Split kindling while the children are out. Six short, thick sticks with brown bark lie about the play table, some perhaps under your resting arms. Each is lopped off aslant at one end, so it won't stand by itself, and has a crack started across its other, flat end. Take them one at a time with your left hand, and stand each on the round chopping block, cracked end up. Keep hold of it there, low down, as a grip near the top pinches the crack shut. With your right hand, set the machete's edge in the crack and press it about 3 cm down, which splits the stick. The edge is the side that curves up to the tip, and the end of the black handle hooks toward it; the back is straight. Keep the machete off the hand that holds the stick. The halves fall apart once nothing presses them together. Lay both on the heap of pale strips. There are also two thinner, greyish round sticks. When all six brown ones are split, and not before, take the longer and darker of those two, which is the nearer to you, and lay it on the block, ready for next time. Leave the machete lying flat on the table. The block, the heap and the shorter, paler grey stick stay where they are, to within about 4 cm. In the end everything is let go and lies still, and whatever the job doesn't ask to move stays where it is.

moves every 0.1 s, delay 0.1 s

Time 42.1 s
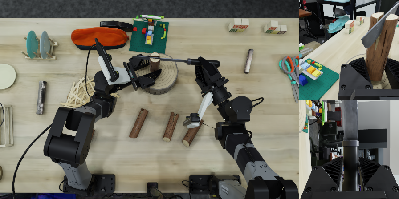C579 R538666313449500586502400502029 L507682318590501543543501410035

R502517498496501497490 L500508500
R502515499497501497490 L500508500
R502515499497501497490 L500508500
R502509499498501497490 L500508500
R502502499499501497490 L500508500
R502484499502501497490 L500508500
R502466499505501497490 L499508501
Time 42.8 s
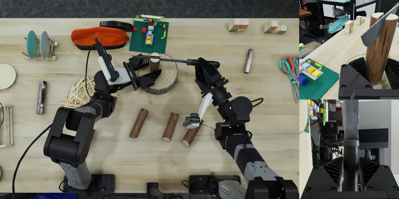C579 R539666313449501586502400503028 L507682318590501543543501410035

R504450500508501497490 L499508501
R505436501512500498490 L499508501497500500490
R518427500514500499490 L499508501497500500490
R531418499516500501490 L499508501496499500490
R548416499516499502490 L495503500496497501490
